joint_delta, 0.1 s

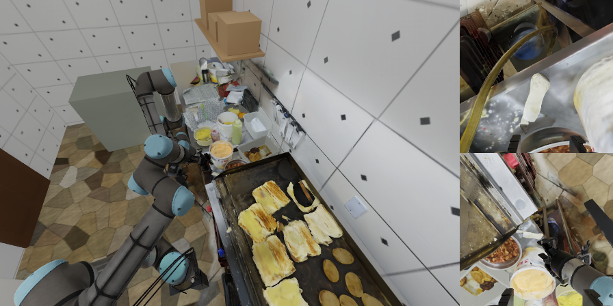R joints 126 -120 102 -99 -79 -19, 187 -146 550, 26 42 -87, -85 53 0, 65. L joints 5 -78 128 -149 -60 -53, 310 64 140, 51 -8 -86, 43 88 18, 49. Camera 203 -687 1232, 20 59 -78, 95 -32 0

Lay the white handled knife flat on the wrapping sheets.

R500500500500500500501 L508575500402511570499
